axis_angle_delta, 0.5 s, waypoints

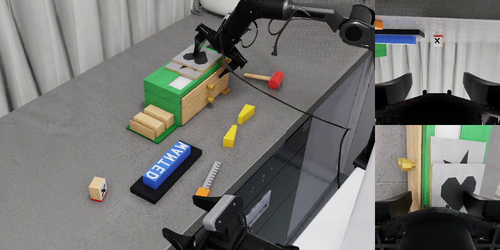R 477 -165 112, 46 8 -89, 88 12 47, 89. L 184 303 105, 99 2 -14, -2 100 -3, 89. Camera -188 752 806, 49 -60 -63, -78 -63 0

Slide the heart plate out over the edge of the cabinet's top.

right position: -1.8 -0.3 -2.2; rotation: -0.20 0.98 -0.09 6.5
